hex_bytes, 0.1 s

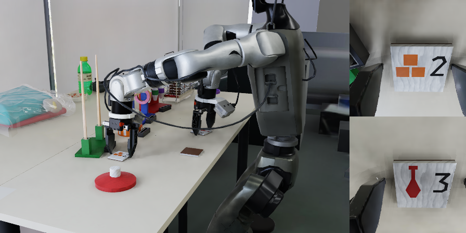R 86 387 1218, -8 99 6, -62 0 -79, 66. L -140 386 1022, -5 100 -8, 89 1 -45, 57. Camera 400, 0 27 96, 100 0 0

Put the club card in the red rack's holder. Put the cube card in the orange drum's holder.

80080080080080080034F8077FB803800800800501
